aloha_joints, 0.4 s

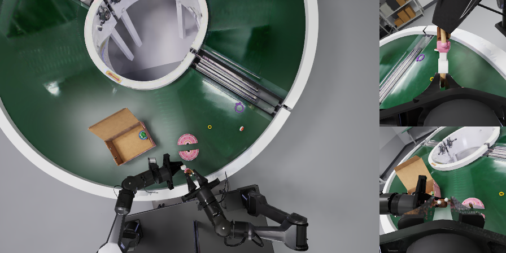R joints 76 69 -53 -65 54 -67, 233 -57 266, 87 29 -41, 10 -90 -42, 27. L joints -23 93 -59 -84 56 -37, 275 -20 207, 7 -89 -46, -87 17 -46, 6. Camera 380 -85 1189, 4 -2 -100, -26 -97 1
[-0.394, 1.631, -1.030, -1.474, 0.984, -0.654, 0.07, 1.334, 1.210, -0.928, -1.128, 0.936, -1.169, 0.32]

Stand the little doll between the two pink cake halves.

[-0.394, 1.631, -1.030, -1.474, 0.986, -0.654, 0.33, 1.334, 1.210, -0.928, -1.128, 0.936, -1.169, 0.26]
